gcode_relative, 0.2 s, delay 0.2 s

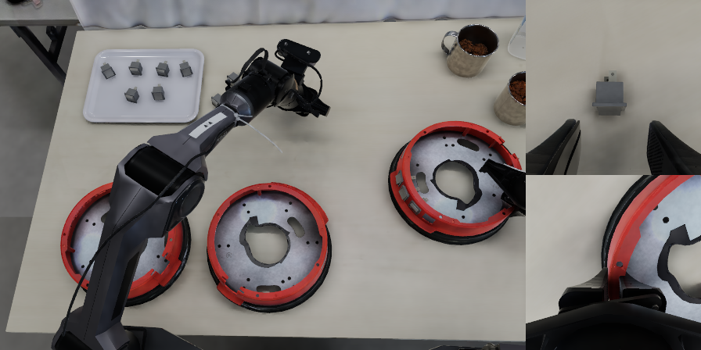R 282 -377 56, -3 -1 -100, 62 78 -3, 9. L 506 13 53, 43 -19 -89, -44 -90 -2, 44. Camera 0 1 853, 38 8 -92, 6 -100 -7

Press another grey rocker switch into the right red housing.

T1 G91 G1 X0.0 Y0.0 Z0.0 A0.0 B0.0 C0.0 S0.0
T2 G91 G1 X0.0 Y0.0 Z0.0 A0.0 B0.0 C0.0 S44.2
